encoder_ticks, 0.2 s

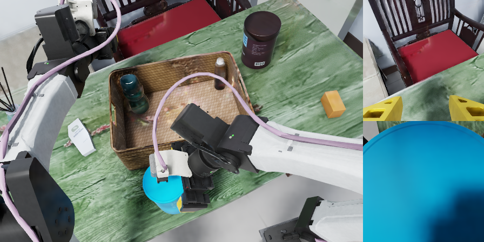R joints 41 76 46 -32 -26 -35, 181 23 113, 3 61 -79, 99 -11 -5, 91. L joints -11 109 92 -9 6 3, 559 101 254, 85 -28 -44, -32 -95 -1, 42. Camera -6 -1 710, 49 -4 -87, -28 -95 -11
2514,2917,2571,1685,1750,1648,91,1921,3292,3100,1942,2121,2087,42

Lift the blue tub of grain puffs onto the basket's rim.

2522,2921,2530,1798,1765,1663,72,1921,3292,3100,1942,2121,2087,42
